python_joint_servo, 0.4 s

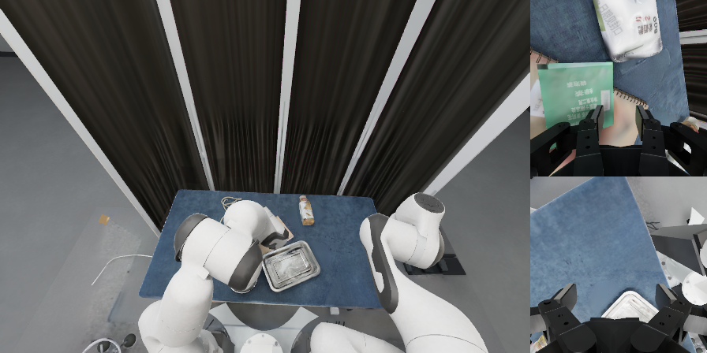R joints -14 -42 -9 -153 -6 112 51, 302 -388 329, 1 0 -100, -91 42 -1, 85. L joints -42 27 16 -125 -161 170 20, 528 28 62, 58 -26 -77, 70 -32 63, 35. Camera -42 9 1133, 64 2 -77, 5 -100 1
right.servo_j([-0.252, -0.732, -0.150, -2.662, -0.107, 1.950, 0.891])
right.gripper.move(0.085)
left.servo_j([-0.737, 0.466, 0.285, -2.175, -2.818, 2.963, 0.342])
left.gripper.move(0.035)

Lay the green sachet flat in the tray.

left.servo_j([-0.733, 0.501, 0.279, -2.169, -2.799, 2.938, 0.321])
left.gripper.move(0.036)
